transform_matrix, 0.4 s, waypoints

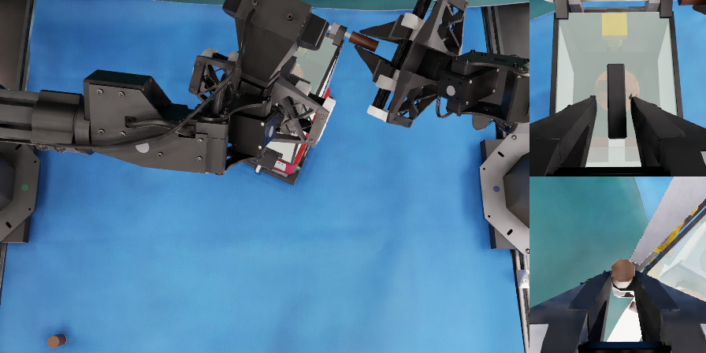R 141 -128 263, 58 54 -61, -81 32 -49, 13. L 89 -20 271, 64 -29 -71, -41 -91 1, 22. Camera -153 3 790, 22 -1 -97, 1 -100 1
right matrix: 0.071 -0.808 0.584 0.141 -0.780 0.320 0.537 -0.128 -0.621 -0.494 -0.608 0.263; gripper: 0.013
left matrix: 0.654 -0.406 0.639 0.089 -0.280 -0.914 -0.294 -0.020 0.703 0.014 -0.711 0.271; gripper: 0.022

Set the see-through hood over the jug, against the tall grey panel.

right matrix: 0.072 -0.807 0.586 0.144 -0.779 0.321 0.538 -0.122 -0.622 -0.495 -0.606 0.262; gripper: 0.000
left matrix: 0.653 -0.408 0.638 0.089 -0.282 -0.913 -0.295 -0.020 0.703 0.012 -0.711 0.272; gripper: 0.023
